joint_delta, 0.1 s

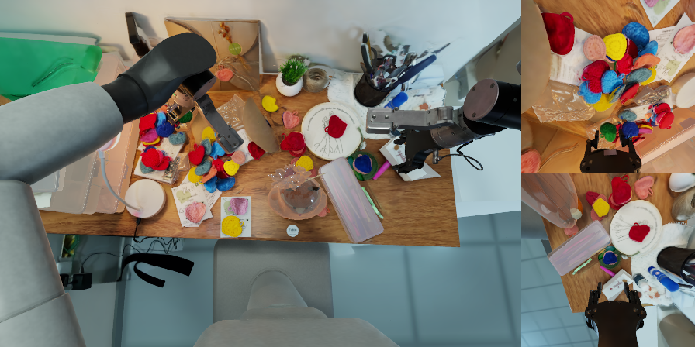R joints 98 69 -111 -107 25 42 62, 371 -283 114, 2 14 -99, 98 -19 0, 54. L joints -97 21 131 -69 -5 3 -64, 518 220 46, 12 28 -95, -70 71 12, 48. Camera 193 29 756, 22 0 -98, -4 -100 -1

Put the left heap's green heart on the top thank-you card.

R500500500500500500500499 L509496501511502495505499
